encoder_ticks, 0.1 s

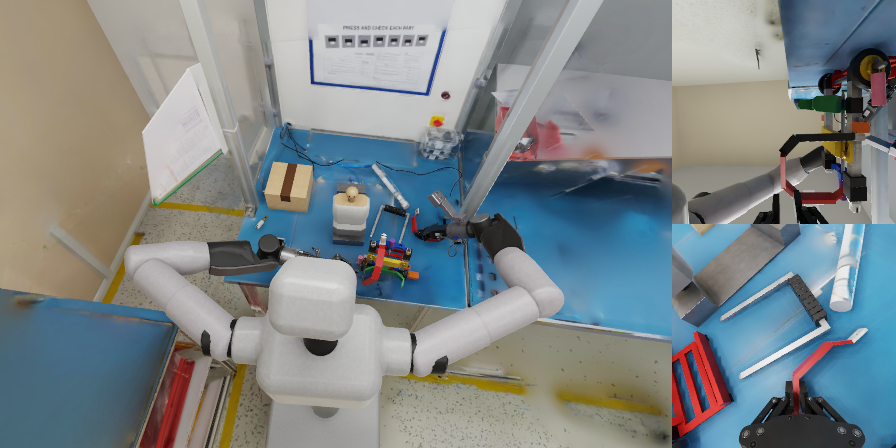R joints -70 118 38 -77 85 14 45, 491 -295 21, 29 60 -74, 72 -65 -25, 6. L joints -88 57 112 -122 109 14 29, 243 -66 179, -14 -98 -12, 99 -14 1, 16. Camera -199 -34 1173, 52 3 -85, 7 -100 1
1251,3385,2476,1171,3015,2211,2555,6,1049,2697,3325,658,3288,2204,2373,16

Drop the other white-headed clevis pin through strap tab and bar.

1263,3381,2478,1164,3011,2225,2560,0,1049,2697,3325,658,3288,2204,2374,15
